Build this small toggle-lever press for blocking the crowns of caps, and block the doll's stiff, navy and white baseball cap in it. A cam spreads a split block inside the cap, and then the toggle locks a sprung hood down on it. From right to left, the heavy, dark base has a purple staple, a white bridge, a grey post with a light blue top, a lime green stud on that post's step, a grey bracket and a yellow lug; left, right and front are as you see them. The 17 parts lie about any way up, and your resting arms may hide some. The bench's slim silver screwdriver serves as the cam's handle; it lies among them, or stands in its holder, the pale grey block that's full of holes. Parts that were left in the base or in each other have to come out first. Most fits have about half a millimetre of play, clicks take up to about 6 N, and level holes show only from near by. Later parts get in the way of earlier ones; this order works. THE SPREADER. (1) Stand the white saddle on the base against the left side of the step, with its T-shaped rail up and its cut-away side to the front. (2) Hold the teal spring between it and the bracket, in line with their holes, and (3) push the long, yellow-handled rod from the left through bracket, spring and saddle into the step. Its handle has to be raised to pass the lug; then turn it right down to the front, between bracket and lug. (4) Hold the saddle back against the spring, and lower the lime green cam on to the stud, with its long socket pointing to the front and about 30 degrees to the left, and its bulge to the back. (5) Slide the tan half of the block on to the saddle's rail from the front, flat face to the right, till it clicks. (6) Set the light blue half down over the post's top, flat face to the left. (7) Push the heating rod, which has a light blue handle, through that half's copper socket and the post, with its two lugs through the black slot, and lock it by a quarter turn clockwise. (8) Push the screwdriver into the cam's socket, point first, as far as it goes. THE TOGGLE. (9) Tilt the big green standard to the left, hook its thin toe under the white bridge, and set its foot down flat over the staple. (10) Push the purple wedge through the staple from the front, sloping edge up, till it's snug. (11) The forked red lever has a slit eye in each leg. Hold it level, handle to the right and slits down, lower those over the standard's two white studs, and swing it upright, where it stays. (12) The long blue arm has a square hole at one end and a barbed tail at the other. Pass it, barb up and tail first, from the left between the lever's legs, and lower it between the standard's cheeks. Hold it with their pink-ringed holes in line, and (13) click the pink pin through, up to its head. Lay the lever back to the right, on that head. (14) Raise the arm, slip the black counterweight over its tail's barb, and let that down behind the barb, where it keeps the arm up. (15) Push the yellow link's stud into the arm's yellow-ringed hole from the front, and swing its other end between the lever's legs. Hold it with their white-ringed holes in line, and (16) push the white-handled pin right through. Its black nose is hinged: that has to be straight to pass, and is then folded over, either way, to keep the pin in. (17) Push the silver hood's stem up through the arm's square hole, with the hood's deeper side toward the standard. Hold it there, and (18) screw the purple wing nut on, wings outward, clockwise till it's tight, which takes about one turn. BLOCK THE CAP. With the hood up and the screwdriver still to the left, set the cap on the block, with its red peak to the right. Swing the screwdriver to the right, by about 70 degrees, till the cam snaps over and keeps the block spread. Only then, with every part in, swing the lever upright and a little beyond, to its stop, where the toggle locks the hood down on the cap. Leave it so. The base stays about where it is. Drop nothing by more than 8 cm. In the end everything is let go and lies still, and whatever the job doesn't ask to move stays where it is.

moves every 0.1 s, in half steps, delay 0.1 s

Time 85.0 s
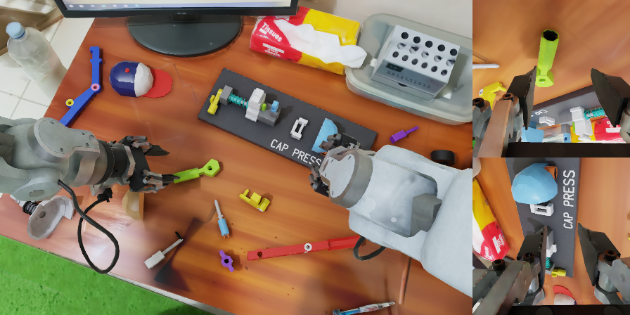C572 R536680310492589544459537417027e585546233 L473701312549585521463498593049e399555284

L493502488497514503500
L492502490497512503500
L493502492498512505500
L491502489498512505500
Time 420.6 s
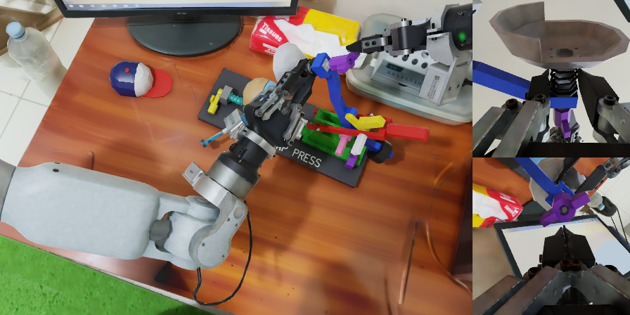C572 R539635334438572530423451458000e587544229 L531649337558484580437429531024e406625288

R523520499
R522524491e488494507
R515522483e484486504
R511522478
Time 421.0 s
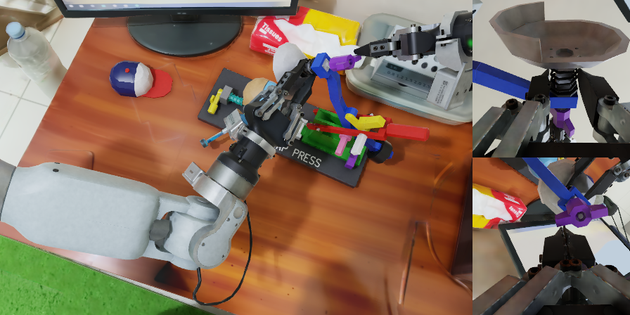C572 R543638333438572531423451458000e587544229 L531649337558484580437429531024e406625288

R501514476
R496510474
R488504475
R484500476e486478493
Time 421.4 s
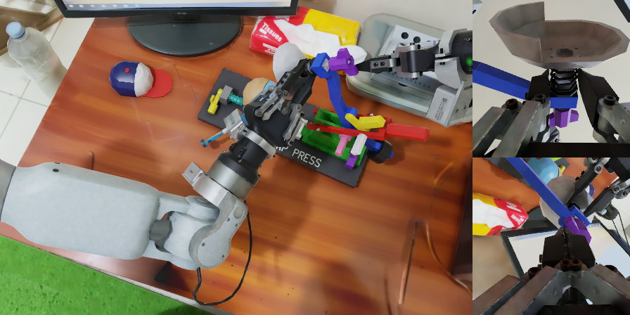C572 R542640329438573530423452459000e586541228 L531649337558484580437429531024e406625288

R481496480e479476496
R480494482
R480490493
R478488500
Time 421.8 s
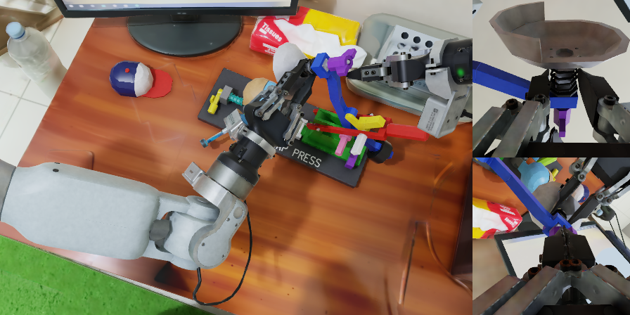C572 R538639326438572530423451459000e584537226 L531649337558484580437429531024e406625288

R480486508
R484484513
R491486521e477496518
R495488526e476498521
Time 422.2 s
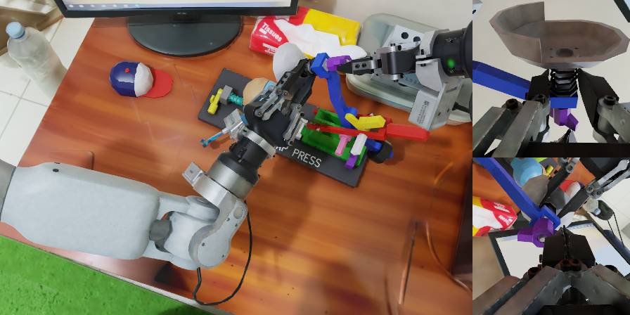C572 R535636328438572530423451459000e581536227 L531649337558484580437429531024e406625288

R504498526
R511504526
R515510522
R517510521
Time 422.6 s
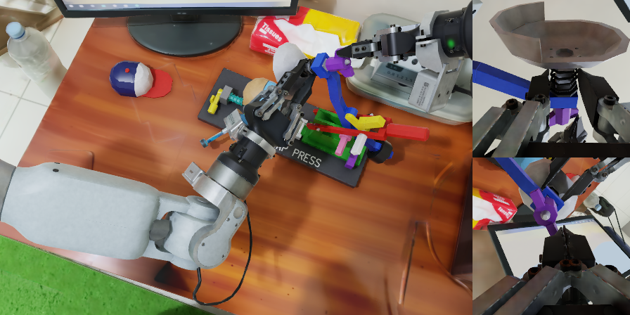C572 R536635332438572530423451459000e579537230 L531649337558484580437429531024e406625288

R519516516
R520520511
R520524501
R519524494
